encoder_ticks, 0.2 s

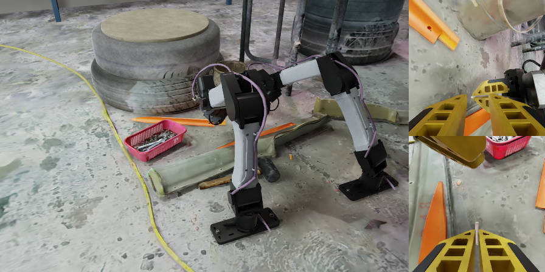R joints 17 128 96 -37 -52 -56, 421 40 77, -4 82 -57, 99 -4 -13, 3. L joints -4 97 59 -5 35 -37, 426 103 131, 55 -62 -56, 3 -66 75, 24. Camera -586 593 788, 77 -31 -56, -37 -93 0
2244,3508,3137,1623,1451,1409,3,2002,3150,2719,1987,2448,1630,24

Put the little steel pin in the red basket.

2251,3487,3123,1709,1411,1412,0,2002,3150,2719,1987,2448,1630,24
